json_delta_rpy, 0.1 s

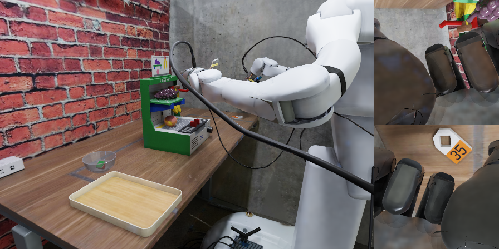R 417 -551 131, -3 9 -100, -63 77 9, 65, tips -27 -119 250, -26 -197 252, -3 -137 150, 18 -140 143, 34 -152 127. L 458 53 291, 15 -70 -70, 86 -25 44, 76, tips -55 123 240, -56 212 239, -19 146 142, 0 150 131, 19 159 122. Camera 42 970 418, 45 -85 -28, -88 -47 0

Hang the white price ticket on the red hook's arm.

{"right": {"position": {"x": 7.2, "y": -4.1, "z": -14.0}, "rotation": {"roll": -0.8, "pitch": -0.3, "yaw": 1.0}, "grip": 0.72}, "left": {"grip": 0.83}}
